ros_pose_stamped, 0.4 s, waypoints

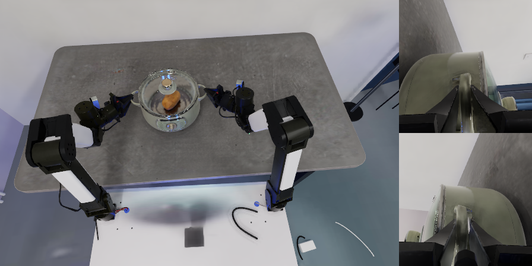R 432 -82 116, 67 72 -16, 0 -21 -98, 12. L 417 222 118, 74 -65 -15, 2 -21 98, 12. Camera -148 -31 867, 46 -1 -89, -5 -100 -1
right_pose: {position: {x: 0.4322, y: -0.0820, z: 0.1160}, orientation: {x: -0.726, y: 0.226, z: -0.279, w: 0.586}}
right_gripper: {position: 0.0117}
left_pose: {position: {x: 0.4165, y: 0.2219, z: 0.1177}, orientation: {x: 0.712, y: 0.261, z: 0.310, w: 0.573}}
left_gripper: {position: 0.0117}

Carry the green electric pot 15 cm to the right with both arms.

right_pose: {position: {x: 0.4322, y: -0.0860, z: 0.1466}, orientation: {x: -0.728, y: 0.229, z: -0.275, w: 0.585}}
right_gripper: {position: 0.0000}
left_pose: {position: {x: 0.4162, y: 0.2173, z: 0.1492}, orientation: {x: 0.712, y: 0.269, z: 0.306, w: 0.572}}
left_gripper: {position: 0.0000}
